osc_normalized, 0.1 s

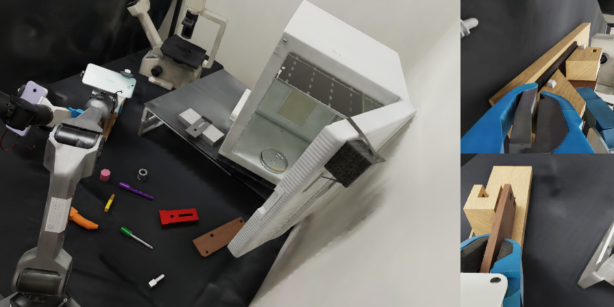R 551 90 64, 66 38 -64, 50 -87 0, 10. L 444 110 50, 79 20 -58, 56 14 82, 0. Camera -174 -509 867, 74 13 -66, 47 -80 37

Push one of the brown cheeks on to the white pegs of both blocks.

[-0.004, 0.002, 0.002, 0.000, 0.000, 0.000, 1.00, 0.002, -0.004, 0.001, 0.000, 0.000, 0.000, 1.00]
